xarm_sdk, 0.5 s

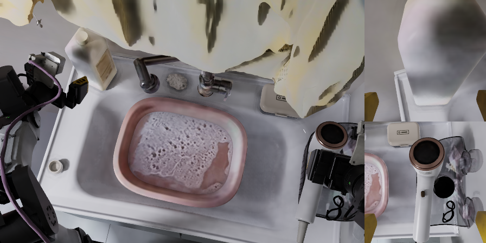R 273 -282 332, 47 -1 -88, -3 -100 0, 94. L 427 369 170, 85 -27 -45, -31 -95 0, 94. Camera 58 -4 1085, 31 6 -95, 20 -98 0
right.set_servo_cartesian([273.4, -282.2, 332.1, -180.0, -28.1, -1.6])
right.set_gripper_position(850)
left.set_servo_cartesian([426.5, 368.7, 170.3, -180.0, -63.5, -17.8])
left.set_gripper_position(850)

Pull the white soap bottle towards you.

left.set_servo_cartesian([428.2, 363.1, 168.7, -182.3, -64.1, -17.3])
